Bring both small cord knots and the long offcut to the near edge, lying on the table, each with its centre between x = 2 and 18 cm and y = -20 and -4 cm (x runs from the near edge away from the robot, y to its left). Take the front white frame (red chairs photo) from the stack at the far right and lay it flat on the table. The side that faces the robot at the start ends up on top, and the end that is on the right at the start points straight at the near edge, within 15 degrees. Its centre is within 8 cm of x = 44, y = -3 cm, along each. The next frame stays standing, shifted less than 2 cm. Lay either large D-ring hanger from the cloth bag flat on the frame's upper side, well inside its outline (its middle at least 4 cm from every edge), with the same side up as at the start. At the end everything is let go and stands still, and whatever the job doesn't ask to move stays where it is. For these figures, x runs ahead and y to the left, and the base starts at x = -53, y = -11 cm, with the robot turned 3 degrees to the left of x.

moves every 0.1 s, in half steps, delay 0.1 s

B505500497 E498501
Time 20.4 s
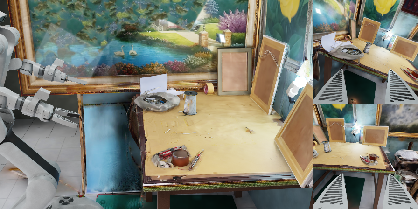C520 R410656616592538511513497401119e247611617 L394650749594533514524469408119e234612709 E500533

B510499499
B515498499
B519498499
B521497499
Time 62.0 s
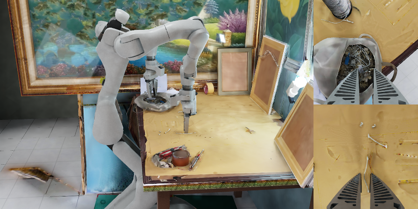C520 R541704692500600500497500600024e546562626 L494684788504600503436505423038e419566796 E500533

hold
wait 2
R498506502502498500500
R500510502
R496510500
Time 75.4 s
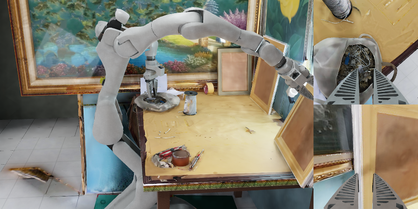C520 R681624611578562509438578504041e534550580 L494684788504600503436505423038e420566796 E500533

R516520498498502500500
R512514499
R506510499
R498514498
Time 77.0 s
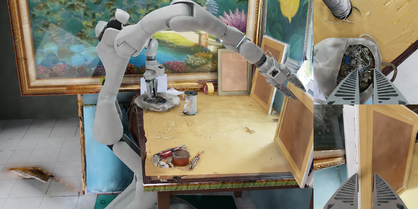C520 R656623614577563509436577504043e520541568 L494684788504600503436505423038e420566796 E500533

R432514498501502508500
R422516499501502508500
R440516497501502508500e473512473
R448502496501500506500e471520469
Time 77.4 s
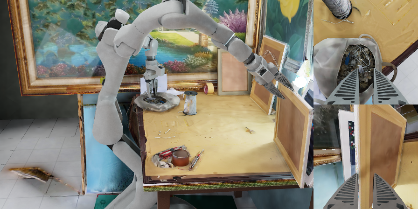C520 R644623615575566509434575504043e513539563 L494684788504600503436505423038e420566796 E500533

R446490496
R464490496506498505500
R491488495508494503500e476524477
R498500498509494513500e493524487
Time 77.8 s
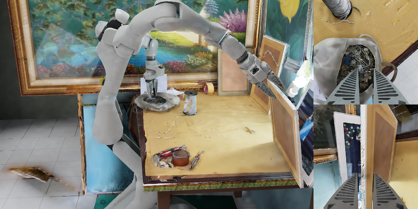C520 R637622615572568513431572503042e508541559 L494684788504600503436505423038e420566796 E500533

R496510500510498521500
R492522499509496529500
R486530500510496535500
R490526501508496533500
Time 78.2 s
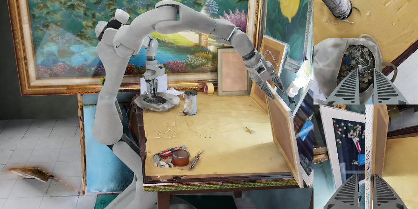C520 R634625615556580520418557505042e511543560 L494684788504600503436505423038e420566796 E500533

R490526501509496529500
R494522501507498523500
R494520501504500517490
R494516503503500512490
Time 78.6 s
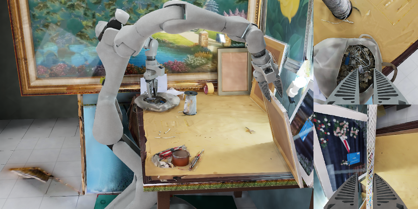C520 R632629615542587525409542506036e517544564 L494684788504600503436505423038e420566796 E500533

R492512503505500511500
R494510503505500511500
R494512503503498510500
R494512503503498510500
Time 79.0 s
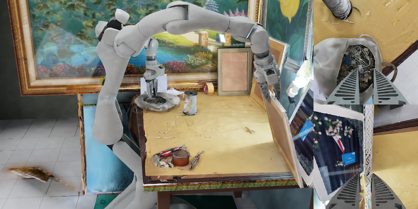C520 R631630615535590527406535506032e519544566 L494684788504600503436505423038e420566796 E500533

R496508504503500506500
R500504502502502502468
R500502502502502500468
R502500502502500500481
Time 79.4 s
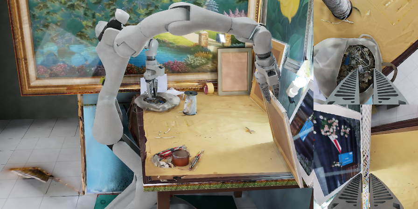C520 R630631615532590528405532506020e521545567 L494684788504600503436505423038e420566796 E500533

R502500502502500500481
R502500502500502500481
hold
hold
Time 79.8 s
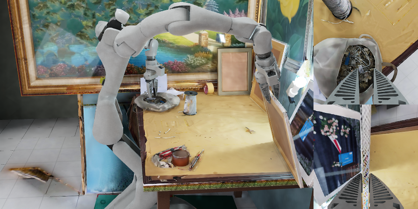C520 R630631615532590528405532506020e521545567 L494684788504600503436505423038e420566796 E500533

hold
hold
R496492504
R491482507502502502490
R482462514504506504490
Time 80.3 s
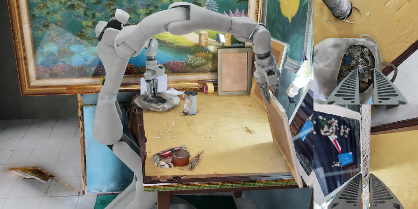C520 R628631616531591528405531507020e520544567 L494684788504600503436505423038e420566796 E500533

R479442522504510504490
R478438536504514504490
R477442546503520506490e495448526
R476456554505524509490e502450534
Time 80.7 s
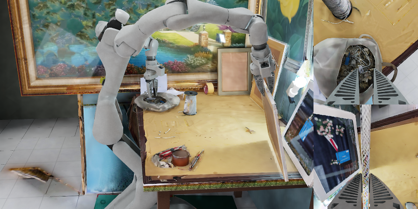C520 R622622623528592528405524518020e520538570 L494684788504600503436505423038e420566796 E500533

R480464556503526508490
R481472560503528510490
R479478562505530511490
R479486558505530511490
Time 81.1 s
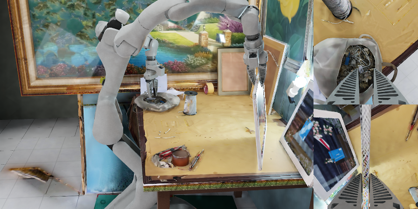C520 R617617636526593527409514538020e522531578 L494684788504600503436505423038e420566796 E500533

R478488556505530513490
R479488558505530513490
R481490558505530513490
R479492558507528511490
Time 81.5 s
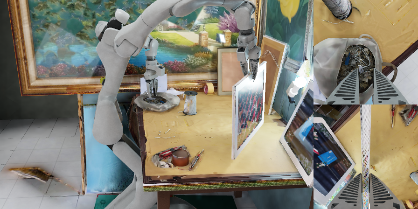C520 R611615649522594526418503558020e526529586 L494684788504600503436505423038e420566796 E500533

R479494560507528511490
R481496560509526511490
R483498562509524509490
R483498564511524507490
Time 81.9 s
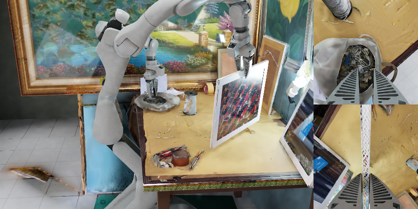C520 R606614663519594529431492572020e529527593 L494684788504600503436505423038e420566796 E500533

R483500562511524507490
R489496561511524505490e489474525
R490494567513524506490e487472523
R488494569514522504490
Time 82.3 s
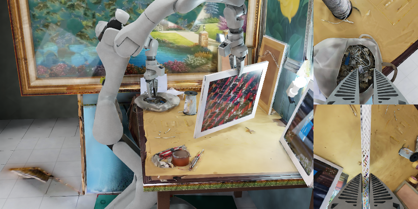C520 R600616676517592534447480582020e528524597 L494684788504600503436505423038e420566796 E500533

R488498569514522504490
R488500567516522504490
R488502569516520504490
R488502567516522504490
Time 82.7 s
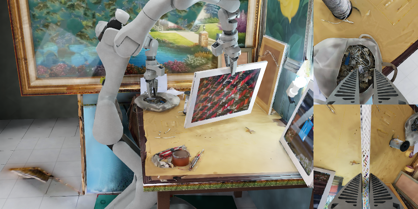C520 R596618690518589541461469587020e527521600 L494684788504600503436505423038e420566796 E500533

R488502567516522504490e498498500
R488502567516522504490e502502498
R486504571519522506490
R484508569517522506490
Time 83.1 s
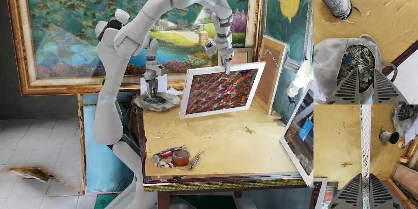C520 R592619704521585547477457587020e526520601 L494684788504600503436505423038e420566796 E500533

R489508563513520506490
R495504544510512503490
R498510532508508501490
R498512532508508501490
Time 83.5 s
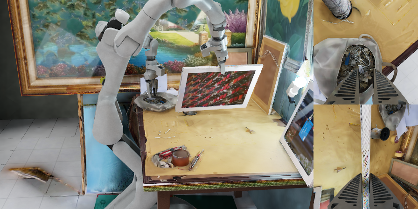C520 R590623712524583550487451586020e527520603 L494684788504600503436505423039e420566796 E500533

R496508536508506501490
R497506530506504501490
R500500522506504501490e508510501
R502500518e508510497
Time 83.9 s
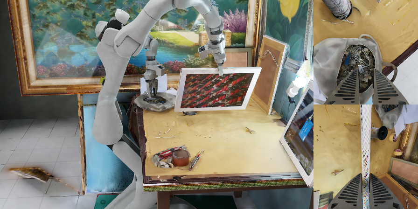C520 R589625717524582552490449585020e528521605 L494684788504600503436505423039e420566796 E500533

R505504511
R505504509
R505502513
R505502513
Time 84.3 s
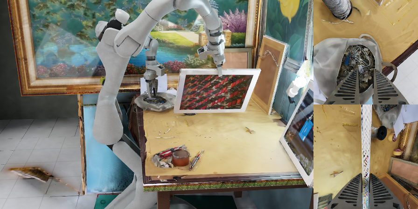C520 R588627717524582552491449585020e529523605 L494684788504600503436505423039e420566796 E500533

R504502515
R507500513
R505496511
R505492509
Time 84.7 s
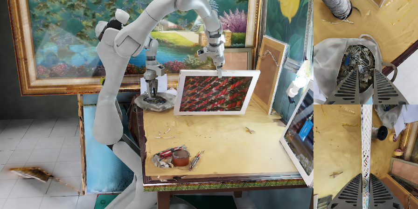C520 R588629718524582552491449585020e530523606 L494684788504600503436505423039e420566796 E500533

R507490509
R507490509
R507490509
R505492507
R504494504
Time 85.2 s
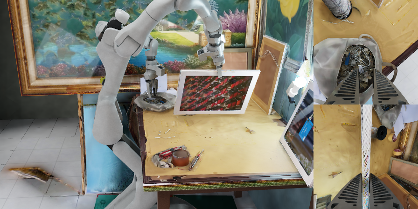C520 R589629719525581553491448585020e530523606 L494684788504600503436505423039e420566796 E500533

R504496502
R502498502
R500498500
hold
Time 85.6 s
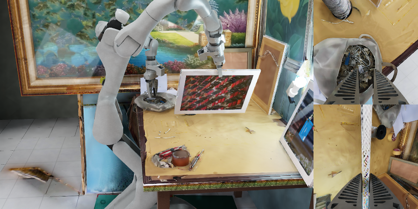C520 R589628719525581553491447585020e530524606 L494684788504600503436505423039e420566796 E500533

R500502500
R500504500
R500508500
R500512500
R498512498
R498512498
R500516496
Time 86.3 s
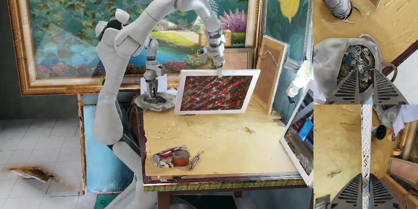C520 R589629720525581553491447584020e530524606 L494684788504600503436505423039e420566796 E500533

R502514496
R501516494
R500516496
R500516496
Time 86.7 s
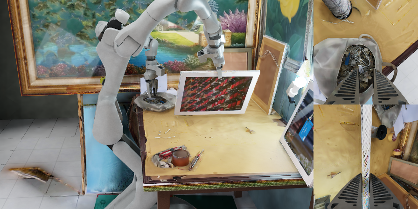C520 R589631720525581553490447584020e531524606 L494684788504600503436505423039e420566796 E500533

R500516496
R501516494
R501514494
R500516496
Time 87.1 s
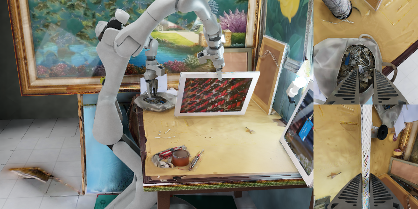C520 R589632720525581553490447584020e531525607 L494684788504600503436505423039e420566796 E500533

R502518496
R501516494
R501514494
R501518494
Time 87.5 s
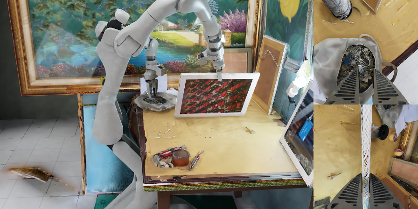C520 R589634720525581554490447584020e532526607 L494684788504600503436505423039e420566796 E500533

R500500500
R500500500500500500490
hold
hold
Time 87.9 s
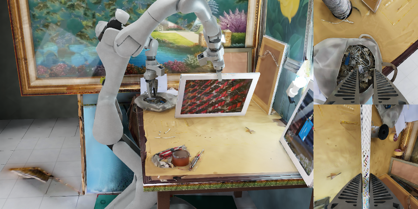C520 R589634721525580554490447584020e532526607 L494684788504600503436505423039e420566796 E500533

R502502496
R502502496
R505512476504502500504
R507524456508502501500
R506532442514502502500
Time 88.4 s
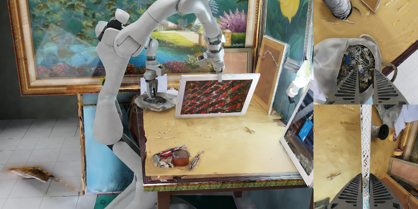C520 R589636717525579557490444582020e532527603 L494684788504600503436505423039e420566796 E500533

R507540436518502502500
R504538444516502504500
R502544446513502506500
R503550442516502504500e500558432
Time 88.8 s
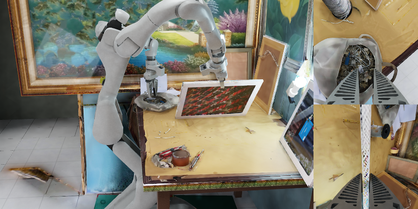C520 R591642706525571566491434574020e531533590 L494684788504600503436505423039e420566796 E500533

R500550446514502504500e499562436
R500554448515502506490
R500560450517500506490
R497558453513500506504
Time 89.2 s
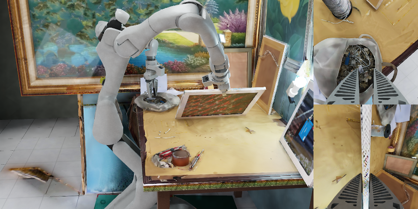C520 R593650696524562575491425565020e530545579 L494684788504600503436505423039e420566796 E500533

R495564453513502506500e493576453
R495570453515502506500e491590453
R493566457515502508490
R492568463515500508490
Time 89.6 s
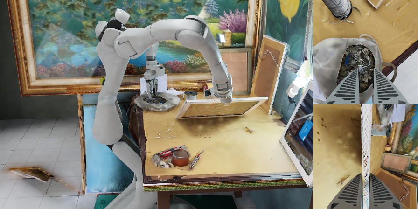C520 R594660688524553581492418556020e529559571 L494684788504600503436505423039e420566796 E500533

R492576461515500508504
R490574463513500508500e492582483
R488578466511500505500e491586489
R488582466513500508490
